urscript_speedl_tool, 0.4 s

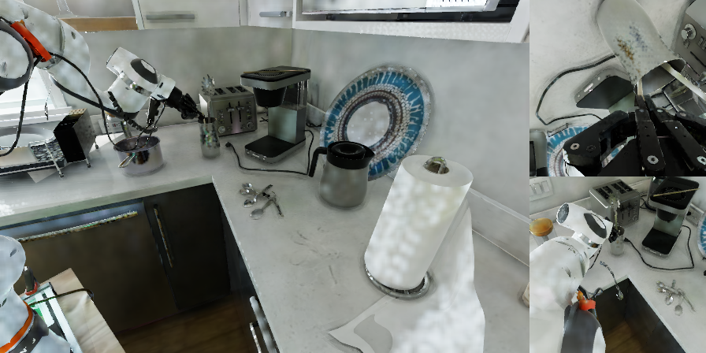R -258 334 998, 60 69 40, -15 -39 91, 4. Camera 527, -1 53 85, 100 1 0

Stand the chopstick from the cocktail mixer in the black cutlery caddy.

speedl(in_tool([-0.096, 0.024, -0.121, 0.00, 0.00, 0.00]), a=5)
rq_move(254)
